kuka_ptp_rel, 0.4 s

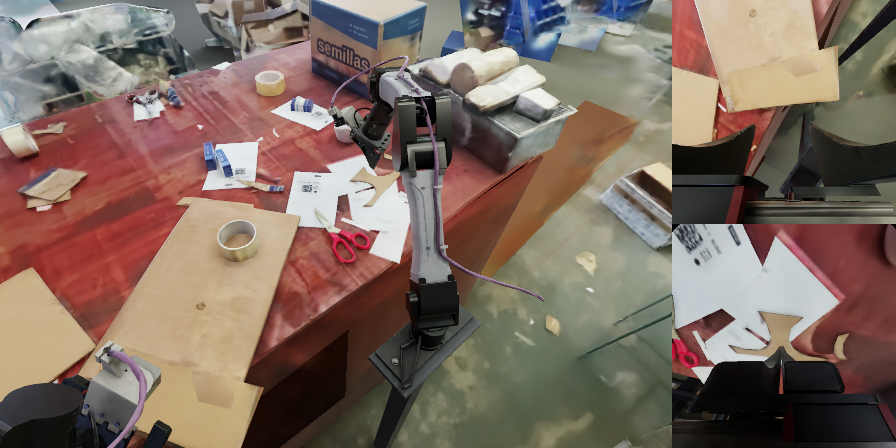R joints -32 136 124 -69 -17 -54, 418 -568 56, 27 16 -95, 41 -91 -4, 0. L joints -61 49 45 -48 -9 9, 132 158 145, 43 -46 -77, -87 -45 -22, 87. Camera -132 6 697, 51 -42 -75, -63 -77 0

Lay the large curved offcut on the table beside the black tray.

L: GRIP(87.0)
